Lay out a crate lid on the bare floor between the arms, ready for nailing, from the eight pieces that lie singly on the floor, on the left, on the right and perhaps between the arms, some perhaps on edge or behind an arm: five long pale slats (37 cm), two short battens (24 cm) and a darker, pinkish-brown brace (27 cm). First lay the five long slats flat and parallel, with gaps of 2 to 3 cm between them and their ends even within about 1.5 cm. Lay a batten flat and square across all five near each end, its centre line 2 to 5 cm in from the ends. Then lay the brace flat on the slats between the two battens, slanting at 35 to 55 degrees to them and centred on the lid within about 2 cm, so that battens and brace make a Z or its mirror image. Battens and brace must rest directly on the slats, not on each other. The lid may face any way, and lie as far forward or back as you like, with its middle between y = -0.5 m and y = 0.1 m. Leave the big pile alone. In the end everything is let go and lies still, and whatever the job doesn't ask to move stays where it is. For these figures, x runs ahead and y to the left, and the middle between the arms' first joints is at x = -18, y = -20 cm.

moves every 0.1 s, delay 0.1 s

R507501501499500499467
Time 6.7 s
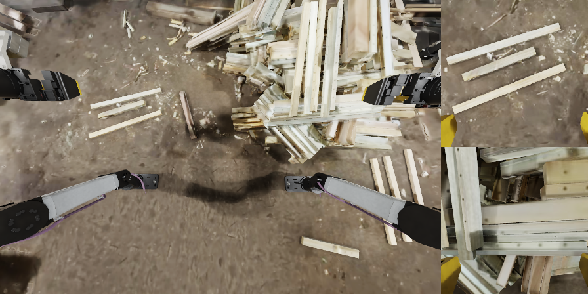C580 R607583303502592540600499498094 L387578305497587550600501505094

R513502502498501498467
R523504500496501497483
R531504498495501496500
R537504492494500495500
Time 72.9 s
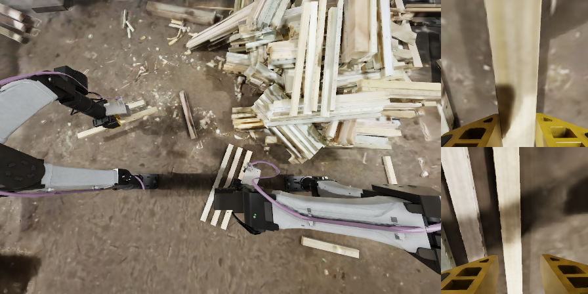C580 R515637231503600496594496466033 L380637300503600498540497409023

R499494499 L500490504503500501490
R500497499 L500490504503501501490
R500497499 L500490504503501501490
R499497499 L500490504503501501490
R499498500 L500490504503501501490
R499498500 L500490505503501501490
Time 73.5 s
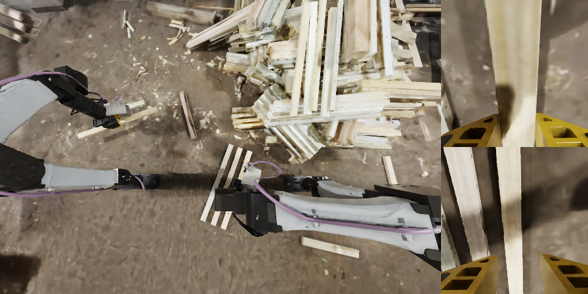C580 R515635231502600496594496466033 L380636300503600498540497409023

R499498499 L500491504503501501490
R499498499 L500494502
R499498499 L500497500
R499498500 L500498500
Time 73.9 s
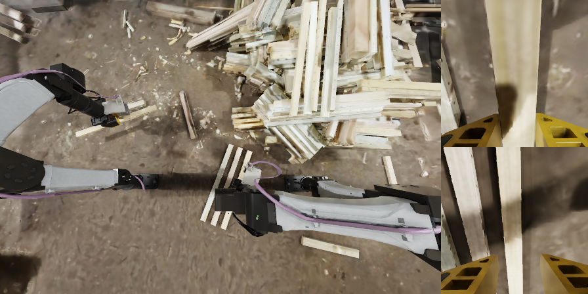C580 R515635231502600496594496466033 L380635301503600500540499408023

R499498500 L500498501
R499498500
R499498499
hold
R503494502500500501529 L504494499
R506489505500500500529 L509490497
R514483509501499500516 L518487495501499500490
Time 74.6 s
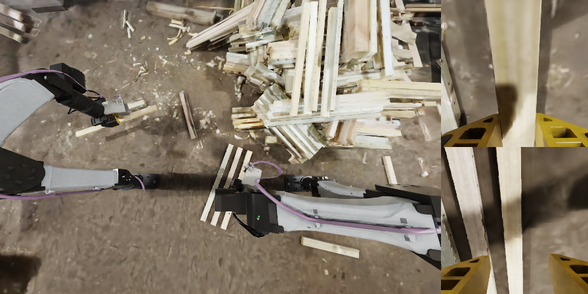C580 R516634231501600496594497466061 L382633301503600500539499408023

R521480513 L525486492501497500490
R529478516501498498500 L533489490500495499490
R536479518501497497500 L538493486499493498490
R543484518501496495500 L540498483498492498490
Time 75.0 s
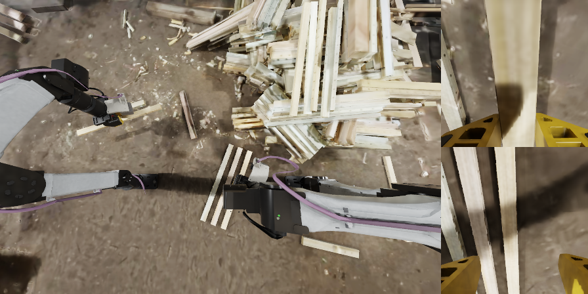C580 R521625236498600496594501467061 L392628300502600504538503407023

R546488517501495494500 L541503480498490497490
R547490516500495494500 L541506478498490497490
R546490515500494494500 L541507479498489497490
R547492515500494495500 L540508480499488497490
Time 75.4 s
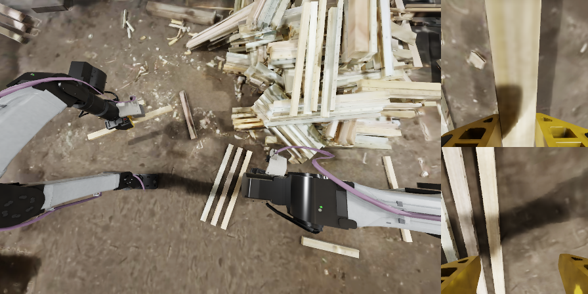C580 R533618242498600497595501469061 L406627295504600505541503409023

R547493514500494495500 L540509481499487497490
R548495513500494496500 L539510481500487497490
R547495513500493496500 L539510484501486497490
R547497512501492497500 L540511486502486496490
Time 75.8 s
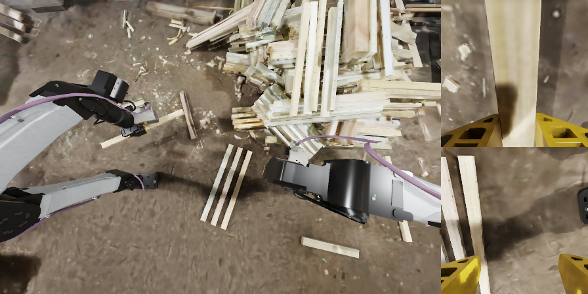C580 R547613247497600498596502472061 L420628289505600505546502411023

R546497512501492498500 L540511488503485496490
R546498512502492499500 L541511489503485495490
R545498512502491500500 L541510490503484495490
R544499512504491501500 L540509490503483495490
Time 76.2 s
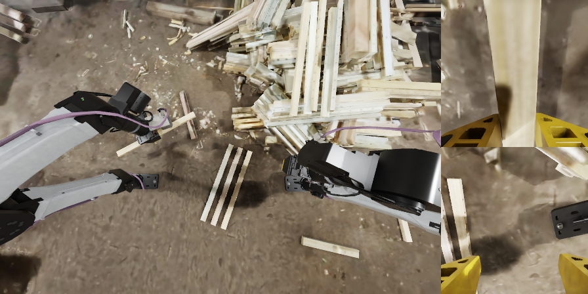C580 R561610252493600502596507474061 L434629283508599508552503415023

R542500511505490501500 L540508489502483495490
R541501511507489500500 L538508487501482496490
R540501511508487499500 L537509486500482498490
R539503510507487496500 L536507484499481499490
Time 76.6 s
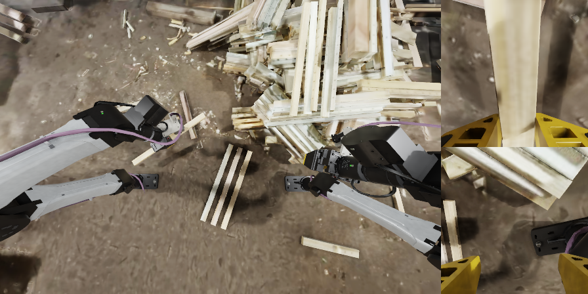C580 R577607257490599512596513475061 L447629277512599509560500420023

R537504510507486494500 L536504483499480500490
R536507507504484492500 L535499483500479501490
R537508506502484491500 L532498481500478503490
R536510502498483491500 L528501477499478505490
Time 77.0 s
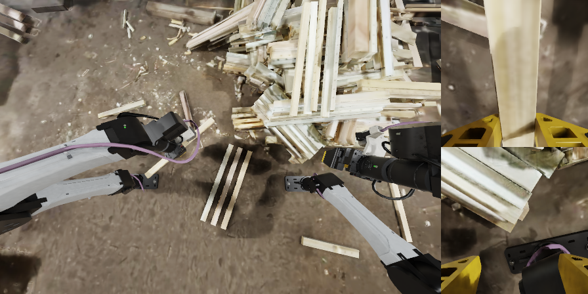C580 R592607259499598520597506475061 L459628268512599508570498428023

R536511500495482491500 L524503475498477506490
R535511497492481494500 L523505474498477507490
R536511497490482496500 L523506474498477507490
R536510495490482500500 L524510475499478506490
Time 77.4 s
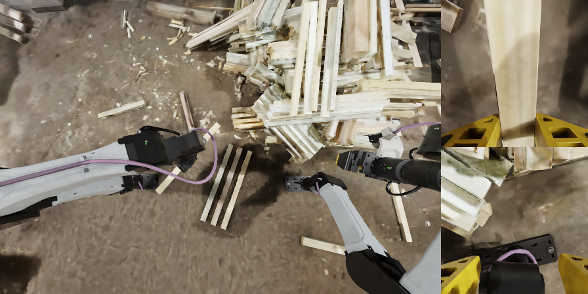C580 R606609256509599513598494479061 L469627258507600505580498440023

R537507495491483502500 L524513475499478506490
R538503494494483503500 L524517475499479506490
R540499496496484504500 L525519475499480505490
R542496495499485503500 L522522477499482504490
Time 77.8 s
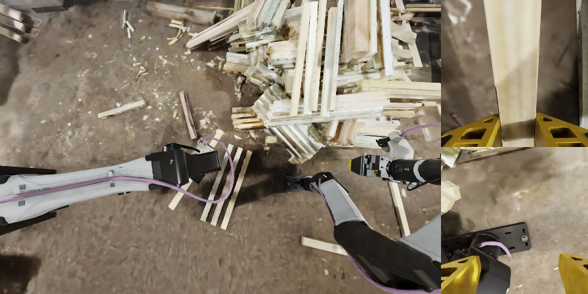C580 R618610251505600500599495485061 L478630248502600504588500453023

R544495495500486503500 L520523479499484503490
R544495494501487503500 L516524485500486502490
R545495494502489502500 L515524489500488501490
R545497493502490502500 L511524494501491501490
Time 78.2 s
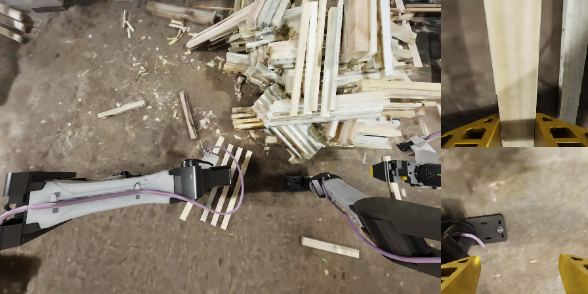C580 R632608247500600497600500492061 L482635241499600502593502463023

R545497492502491501500 L508523498501493501490
R545498491502492501500 L505520501501495501490
R546500490502493501500 L501517502501497502490
R546502489502494501500 L499515502501498503490
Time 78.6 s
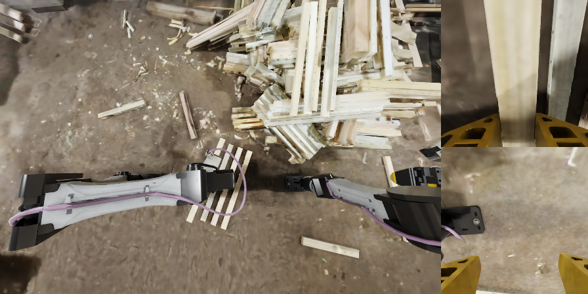C580 R645606242499600497600501496061 L485637240502600502595499467023

R546504488502494501500 L496515502501498504490
R545506487502495500500 L496515503501498504490
R545507486502495500500 L496515503501499504490
R545509485502495500500 L496515503501499504490
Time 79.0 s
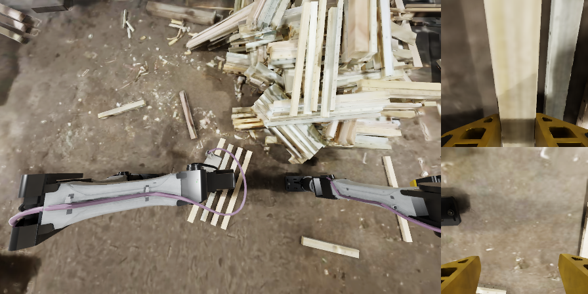C580 R659606237499600497600501499061 L485637240502600502595499468023

R545512485502496500500 L496515503501499504490
R545515484502496500500 L496515503501499504490
R544517484502496500500 L496515503501499504490
R544519484502496500500 L496514503501499504490
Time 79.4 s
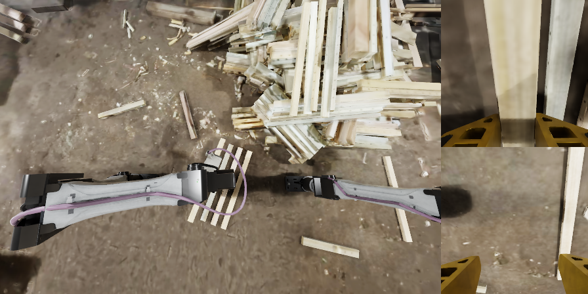C580 R672608231499600497600501502061 L485638240501600501595500468023

R543521483501497500500 L496509503501499503490
R542524483501497500500 L499503503
R539525484501497500500 L499501503
R529522489 L499501503
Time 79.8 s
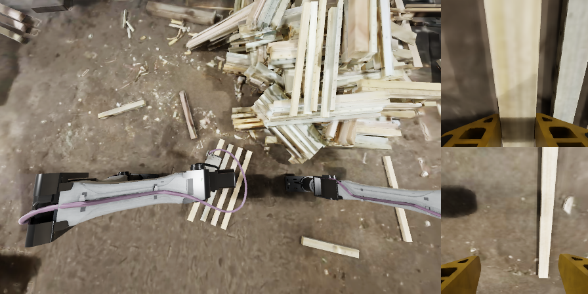C580 R684613224500600496600500504061 L485641240499600501595502468023

R524521492 L499501503
R521521493 L499501503
R522521493 L499501503
R519522494502499500500 L499501502
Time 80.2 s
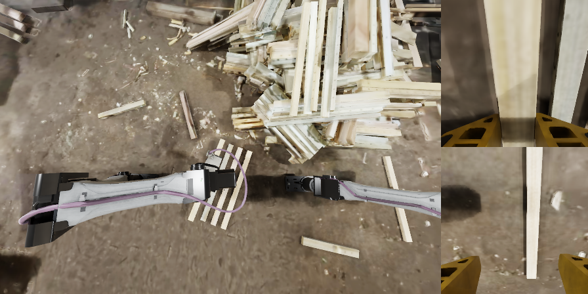C580 R690616221501600496600499506061 L485641240499600501595501468023

R516521496 L499501502
R514519497 L499501502
R513519498 L499501503
R511518498 L499501503
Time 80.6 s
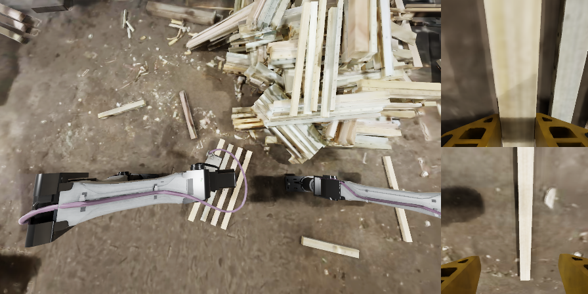C580 R693618220501600496600499506061 L485641240499600501595501468023

R510519499 L499501502
R510519499 L499501502
R509520499 L499501502
R508520500 L499500502
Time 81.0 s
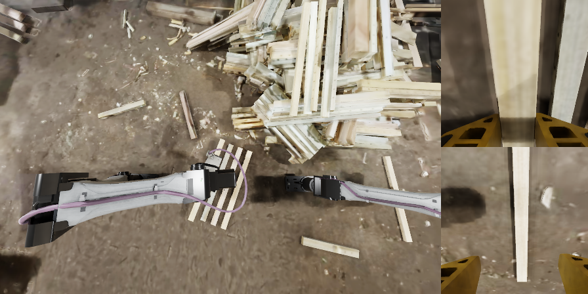C580 R694620219502600496600498507061 L485641240499600501595501468023

R506518500 L499500502
R504517501502500502500 L499500502
R504517501502500502500 L499501502
R503517501502500503500 L499501502
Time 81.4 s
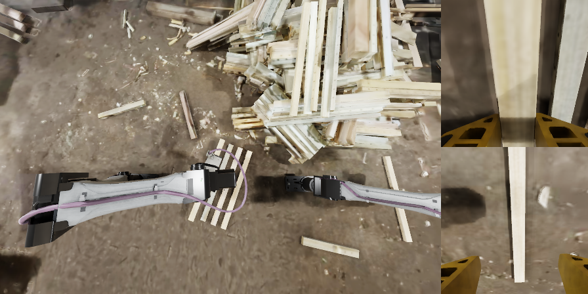C580 R695620219504600496600497507061 L485641240499600501595501468023

R502517501503500503500 L499501502
R502517502503500503500 L499500502
R502517502503500503500 L499500502
R502517502503501503500
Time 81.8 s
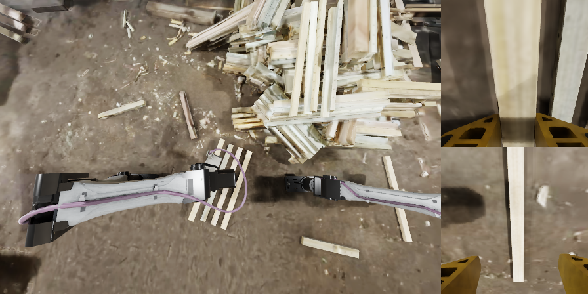C580 R696620219504600495600497507061 L485641240499600502595502468023

R502517502503501503500
R502517502503501503500
R502517502503501503500
R501517502503501503500
R501515502503501503500
R500511503503500502500
R501506503
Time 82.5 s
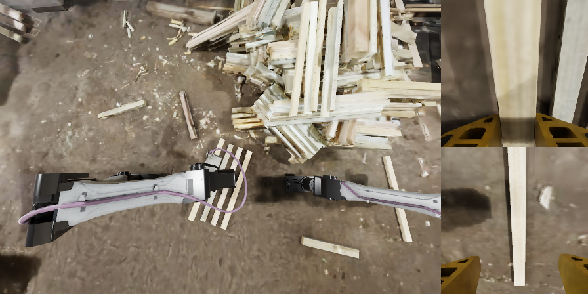C580 R696623219502600496600499507061 L485641241499600502595502468023

R501505504
R500505504
R500504504
R500504504
R500504504
R500504504
R500504504
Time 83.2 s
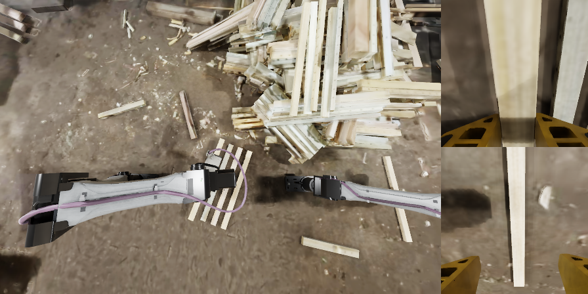C580 R696623219502600496600498507061 L485641241499600502595502468023

R500504503
R500504502
R500503501
R500502500
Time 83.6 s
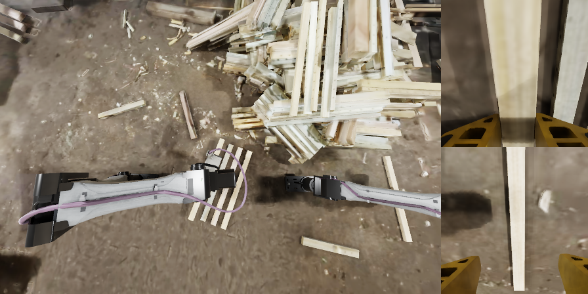C580 R696624219501600498600499507061 L485641241499600502595502468023

hold
hold
hold
R500508500499500500490 L500509500
R500516500499500500490 L500517500
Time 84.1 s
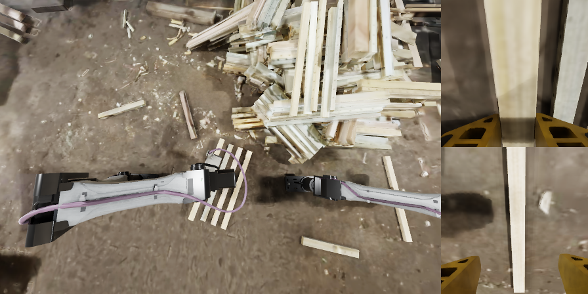C580 R696625220501600498600499507058 L485641241498600502595502468023

R500528499499500500494 L501522500
R503533499 L504522500
R506535498499500497500 L507516501501500496490
R509532498499500496500 L508511501501499496490
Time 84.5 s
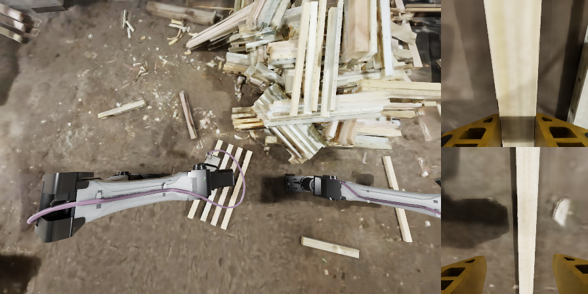C580 R693637220496600499600504507052 L483648240495600502595505468023

R511523497498500495500 L508506501501499496490
R510520498498500495500 L508503501500499496490
R508518498499500496500 L506502501500499497490
R506517498499500497500 L504501500
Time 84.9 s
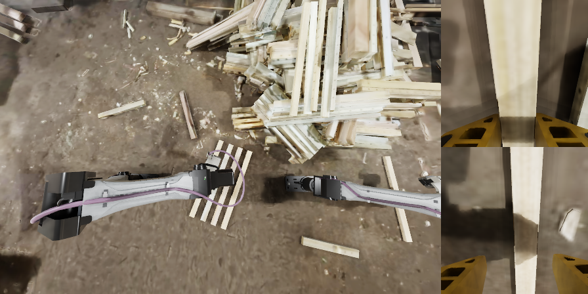C580 R694645220499600499600501507052 L484650241497600503595503468023

R506512498 L504500500
R505510498 L503500500
R504508499 L503500500
R503509499 L503500500
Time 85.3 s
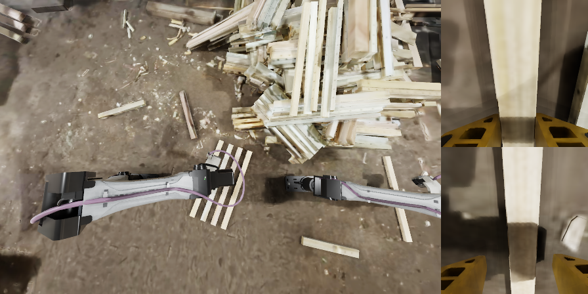C580 R695648220500600498600500507052 L484650241498600503595503468023

R502509499 L503500500
R502509499 L503500500
R502509499 L503500499
R502506499 L502500499
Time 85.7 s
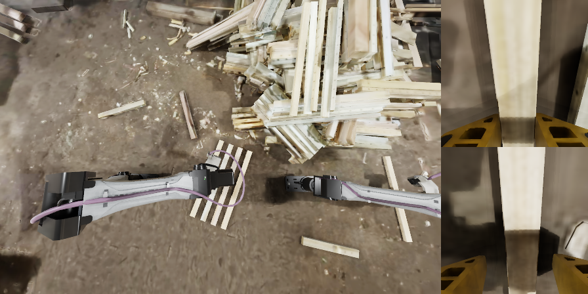C580 R695651220500600498600500507052 L484650241498600503595502469023

R502504499
R501502499
hold
hold
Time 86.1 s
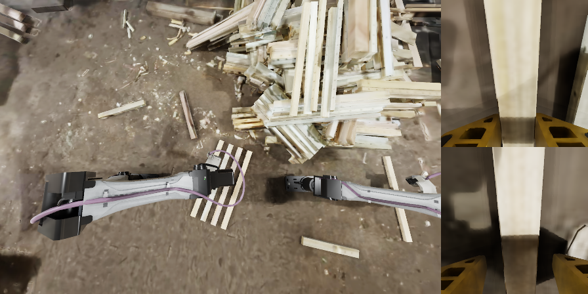C580 R696652219501600498600499507052 L485650241499600503595502469023

hold
hold
R500500499499501500460 L500499500500500500514
R500500499499501500460 L500499500500500500510
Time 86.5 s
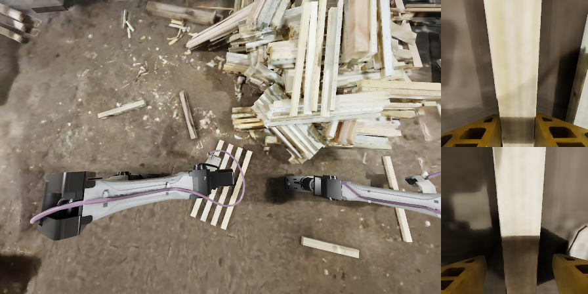C580 R696653219501600498600499507033 L485650241499600503595502469024

R500499499499500500477 L500499500500500500507
R499499499499501500487
R499499499499501500487
R499499500499500500487
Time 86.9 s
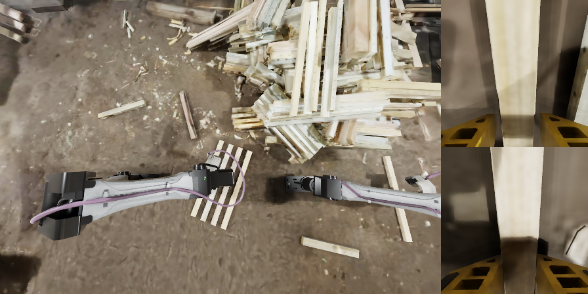C580 R696653219501600498600499507023 L485650241499600503595502469032

hold
R499493499 L501493500
R499487499 L501487500
R499475500 L500475500
R499462500 L502462501
R496450503 L499452504
R492443506 L493447507
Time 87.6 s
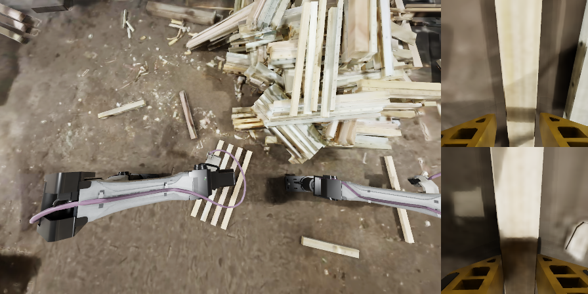C580 R696648219500600498600500507023 L485644241497600503595503469032

R490453506 L491460506
R493463504 L492475505
R497475503 L495487502
R498481503 L499491501
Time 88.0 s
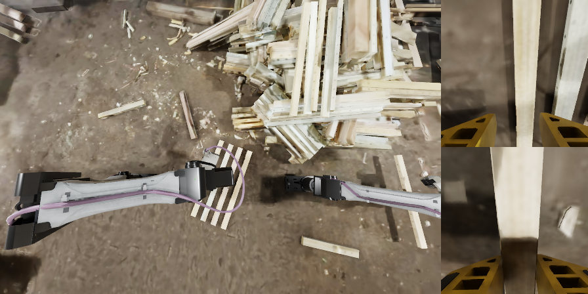C580 R693641220499600499600501507023 L482636242497600503596503471032

R500481503 L501491501
R501481503499501497490 L503491501500502498500
R501481502499501497490 L503491501500502497500
R502481502499501497490 L504491502500502497500
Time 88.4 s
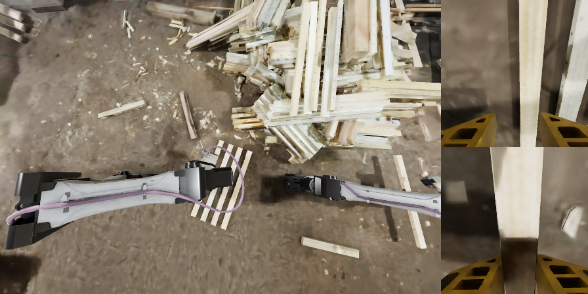C580 R693641220498600499600502507023 L482636242497600502595504470032

R502481502499501497490 L504491501500502497500
R502481502499501497490 L504491501500502497500
R503482502499501497490 L504491501500502497500
R503482502499501497490 L504491502500502497500
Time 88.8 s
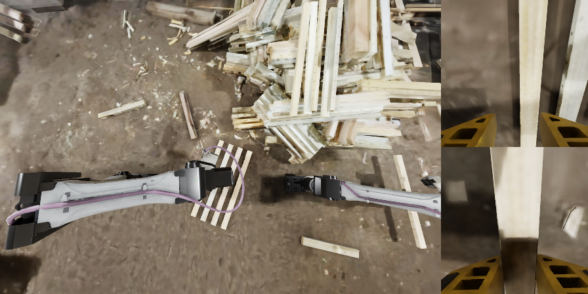C580 R693641220498600499600502507023 L482636242497600502595504470032

R503482502499501496490 L504491501500502497500
R502483502499501497490 L504492501500501497500
R502483502499501497490 L504492501
R502483502499501497490 L503492501
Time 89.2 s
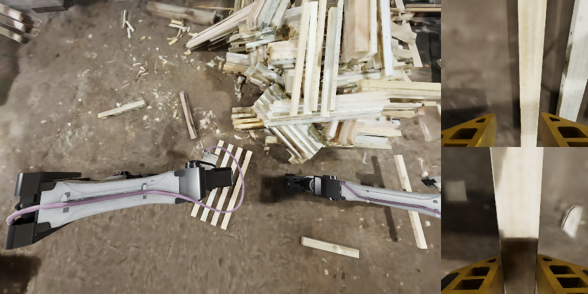C580 R693641220498600499600502507023 L482636242497600502595504470032

R502483502499501497490 L503492501
R502483502499501497490 L503492501
R502484502499501497490 L503492501
R502486502499500497490 L503492501
R501491501 L503492501
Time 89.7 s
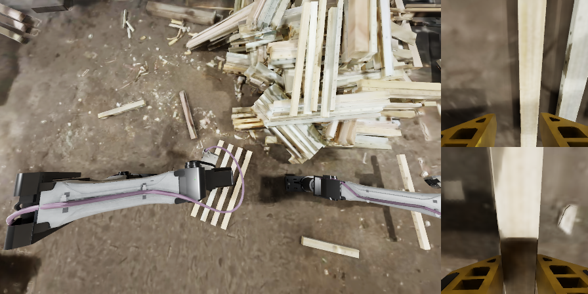C580 R693638220500600498600500506023 L482635242497600503595503469032

R500495500 L503494501
R500497500 L502497501
R500497500
R500497500
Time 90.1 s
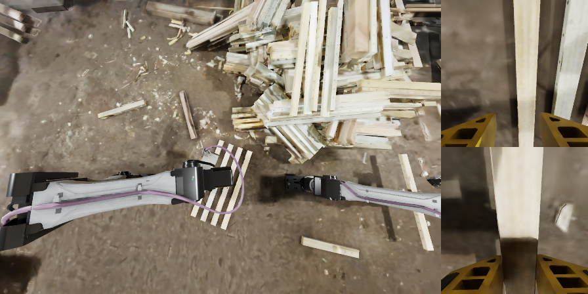C580 R693637220500600498600500506023 L482634242499600503595502469032

R500497500
R500497500
R500497500
R500498500
R500498500
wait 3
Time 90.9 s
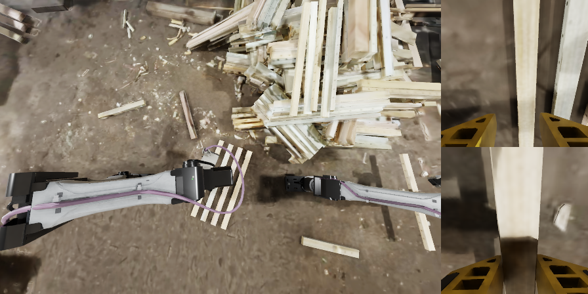C580 R693637221501600498600499507023 L483634242499600503595502469032

R497494501 L497495502500501501529
R494489502 L494490505500501501529
R489480504501500498490 L487484512500501500517
R485474506502499498490 L481481517500502500500
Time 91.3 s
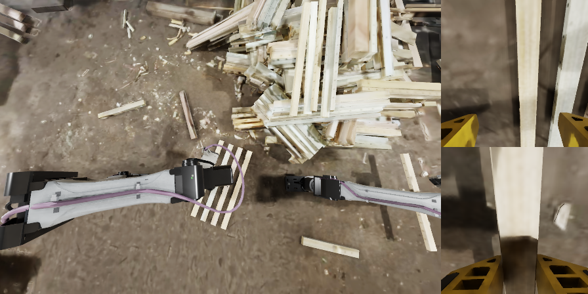C580 R693634221502600498600498507023 L482632244499600503595502469061

R479469508504498497490 L474481522500504501500
R475469510505497498490 L468485524500506502500
R471472514507496499490 L463491525500508504500
R471473516507494499490 L459496525499510505500
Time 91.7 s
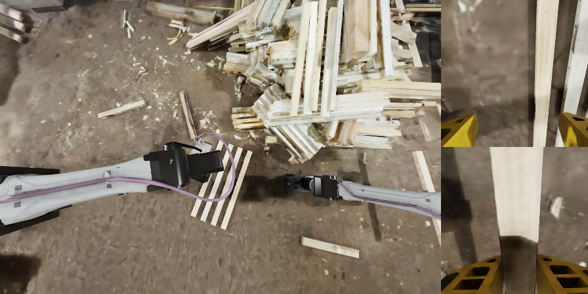C580 R687621223509600499599491507023 L475624253502600503595499467061

R470476519508493498490 L458499524499511506500
R470477521508491498490 L458500522499512505500
R470478524508490498490 L457500520499513505500
R471479525507490497490 L457500519499513504500
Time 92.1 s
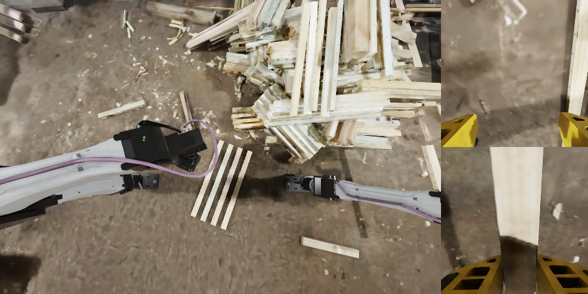C580 R678610227515599504598485512023 L463621262500600503592501461061

R471482527507489498490 L457500519499514504500
R470484528507488498490 L458501520498514504500
R471486529507488498490 L459502520498515505500
R470488530506487498490 L459502520498516504500
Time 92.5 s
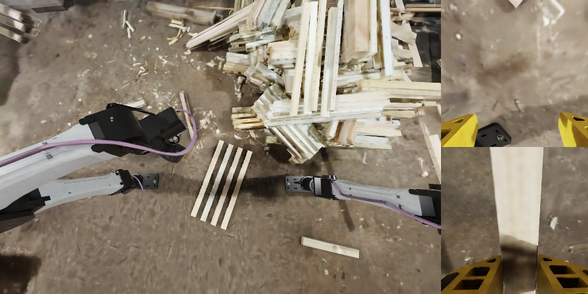C580 R669602234520598509595478521023 L450619270500600502589501454061

R470490531506487498490 L460501521498517504500
R471490531505486498490 L461500522498518503500
R470492531505486498490 L463500524498519503500
R471494531505485499490 L466499525498519502500
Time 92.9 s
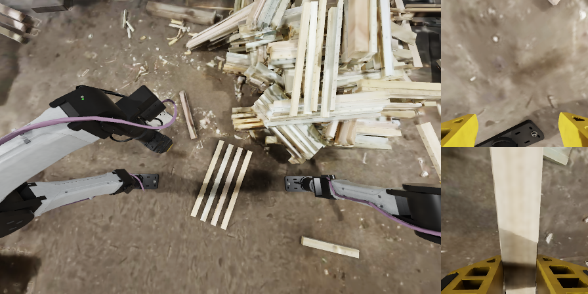C580 R659596243524596515590472532023 L437618278499600501583501444061

R470497531505485499490 L469497528498519502500
R470497531504484499490 L471495531499519501500
R469499530503483499490 L473497533499519501500
R469499530503483499490 L473500533498518501500
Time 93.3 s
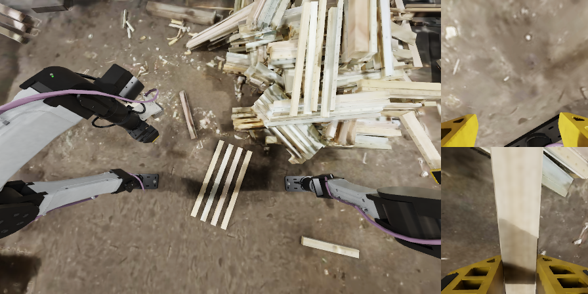C580 R648592251525595521582468547023 L427615287500600501576501435061

R468501528503483500490 L473501532498518501500
R468502526502484501490 L472502533498517500500
R467503525502484501490 L471503532498516500500
R467503523502483501490 L471504531498516500500
